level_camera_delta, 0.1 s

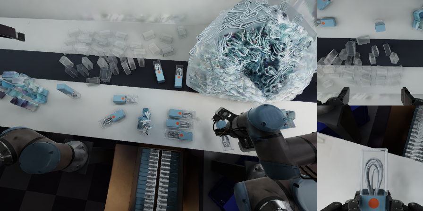R 275 686 82, 1 100 -1, -99 0 -15, 42. L -505 334 356, 6 88 48, -99 0 11, 87. Camera 754, -5 95 31, 100 6 0

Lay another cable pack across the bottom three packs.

R497497504500501500486 L500500500500500500501
